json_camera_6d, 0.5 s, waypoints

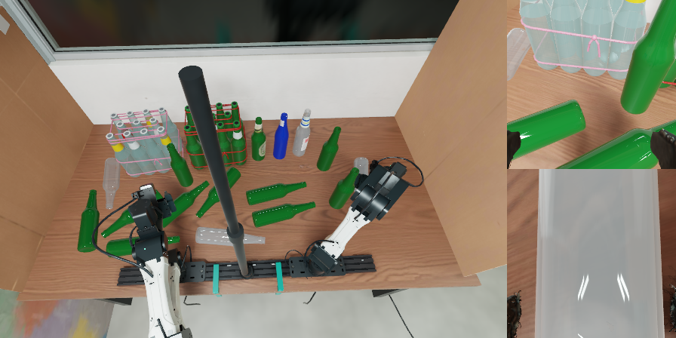R 471 66 1116, -9 -3 100, 94 32 9, 91. L -352 103 888, -31 -47 82, 94 -29 19, 90. Camera 1008, -1 -55 -84
{"right": {"position": [0.471, 0.066, 1.116], "rotation": [0.320, -0.948, 0.004, 0.944, 0.319, 0.089], "gripper": 0.091}, "left": {"position": [-0.352, 0.103, 0.888], "rotation": [-0.145, -0.833, -0.533, 0.939, -0.285, 0.190], "gripper": 0.090}}

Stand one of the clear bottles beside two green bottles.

{"right": {"position": [0.477, 0.061, 1.119], "rotation": [0.329, -0.944, -0.006, 0.942, 0.328, 0.065], "gripper": 0.091}, "left": {"position": [-0.352, 0.103, 0.888], "rotation": [-0.146, -0.834, -0.533, 0.939, -0.286, 0.190], "gripper": 0.091}}
